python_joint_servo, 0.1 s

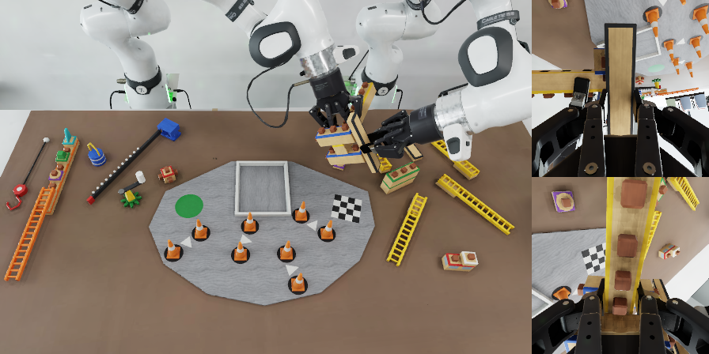R joints 14 17 42 -112 -49 157 -62, 420 194 198, 45 41 -79, 29 77 57, 33. L joints 1 1 -5 -115 -44 96 -54, 491 223 245, -24 -68 -69, 92 -39 7, 31. Camera 1055 -45 890, -59 4 -81, 3 100 3
right.servo_j([0.253, 0.299, 0.728, -1.954, -0.854, 2.733, -1.078])
right.gripper.move(0.033)
left.servo_j([0.021, 0.013, -0.093, -1.999, -0.770, 1.673, -0.946])
left.gripper.move(0.031)

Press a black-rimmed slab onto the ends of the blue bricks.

right.servo_j([0.261, 0.315, 0.733, -1.906, -0.869, 2.756, -1.101])
right.gripper.move(0.000)
left.servo_j([0.015, 0.000, -0.098, -2.081, -0.838, 1.686, -0.898])
left.gripper.move(0.000)
